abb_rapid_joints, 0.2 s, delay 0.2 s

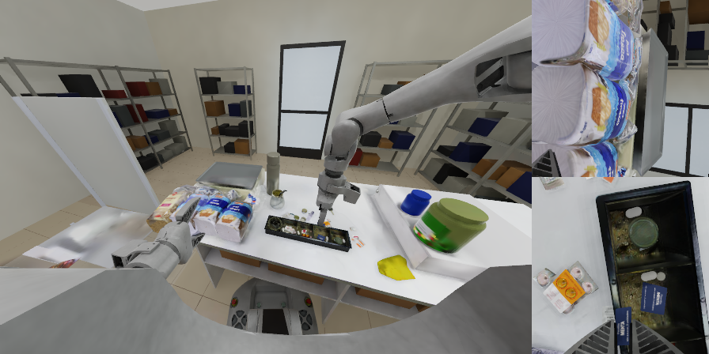R joints 36 -37 -139 -107 -92 55 -16, 203 -206 63, 0 0 -100, -91 41 0, 10. L joints 153 -18 -12 -163 -97 21 25, 121 251 187, 93 -1 -36, 36 1 93, 119. Base. Camera -227 25 568, 84 0 -54, 0 -100 -1
T_ROB_R: MoveAbsJ [35.9,-36.6,-138.9,-107.3,-91.5,55.1,-15.8], vmax, fine, tool0;
T_ROB_R: g_MoveTo 10.0;
T_ROB_L: MoveAbsJ [153.1,-18.1,-12.1,-163.5,-97.4,21.2,25.2], vmax, fine, tool0;
T_ROB_L: g_MoveTo 119.2;
Set_base [0.0,0.0,0.0];

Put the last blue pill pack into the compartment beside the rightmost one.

T_ROB_R: MoveAbsJ [37.4,-39.1,-140.4,-114.6,-93.6,53.8,-13.7], vmax, fine, tool0;
T_ROB_R: g_MoveTo 6.7;
